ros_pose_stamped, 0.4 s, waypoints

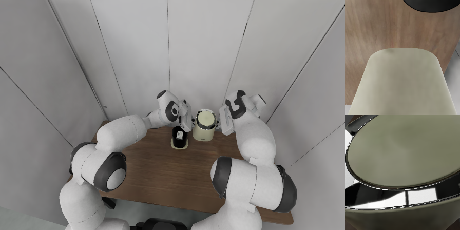R 533 -327 287, 7 63 -77, 99 -12 -1, 31. L 545 -178 293, -6 -65 -76, 100 -8 -1, 29. Camera -74 -61 1019, 69 1 -73, 0 -100 -1
right_pose: {position: {x: 0.5334, y: -0.3271, z: 0.2869}, orientation: {x: -0.704, y: -0.625, z: -0.249, w: 0.226}}
right_gripper: {position: 0.0312}
left_pose: {position: {x: 0.5452, y: -0.1776, z: 0.2931}, orientation: {x: 0.687, y: 0.637, z: -0.259, w: 0.235}}
left_gripper: {position: 0.0291}

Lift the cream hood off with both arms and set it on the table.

right_pose: {position: {x: 0.5157, y: -0.3722, z: 0.2811}, orientation: {x: -0.692, y: -0.636, z: -0.250, w: 0.234}}
right_gripper: {position: 0.0304}
left_pose: {position: {x: 0.5261, y: -0.2441, z: 0.2832}, orientation: {x: 0.689, y: 0.639, z: -0.253, w: 0.232}}
left_gripper: {position: 0.0298}
